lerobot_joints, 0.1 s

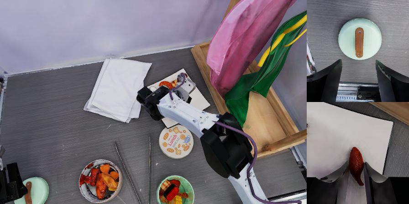R joints 29 141 112 -68 58 89, 446 -198 28, 36 -77 -53, -86 -50 14, 26. L joints 25 83 61 -52 7 22, 250 418 102, 29 1 -96, 5 -100 1, 57. Camera 147 2 769, 42 -10 -90, -22 -98 0
{"right_j1.pos": 29.3, "right_j2.pos": 140.9, "right_j3.pos": 111.6, "right_j4.pos": -68.1, "right_j5.pos": 57.8, "right_j6.pos": 89.0, "right_grip.pos": 29, "left_j1.pos": 25.4, "left_j2.pos": 83.4, "left_j3.pos": 61.1, "left_j4.pos": -52.1, "left_j5.pos": 6.7, "left_j6.pos": 21.6, "left_grip.pos": 65}

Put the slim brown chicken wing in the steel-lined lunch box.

{"right_j1.pos": 29.3, "right_j2.pos": 140.6, "right_j3.pos": 111.2, "right_j4.pos": -68.3, "right_j5.pos": 57.6, "right_j6.pos": 88.8, "right_grip.pos": 0, "left_j1.pos": 25.4, "left_j2.pos": 83.4, "left_j3.pos": 61.1, "left_j4.pos": -52.1, "left_j5.pos": 6.7, "left_j6.pos": 21.6, "left_grip.pos": 66}
